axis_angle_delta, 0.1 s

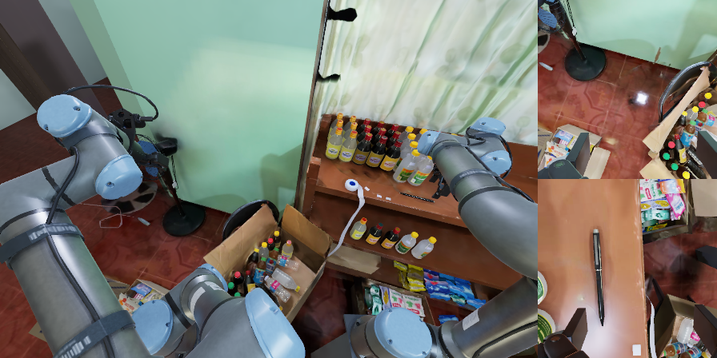R 489 -642 552, 0 0 -100, -95 33 0, 87. L 376 395 746, 48 0 -88, 2 -100 1, 88. Camera -109 41 1237, 68 -1 -74, 1 -100 3

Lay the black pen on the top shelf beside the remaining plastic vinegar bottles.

done
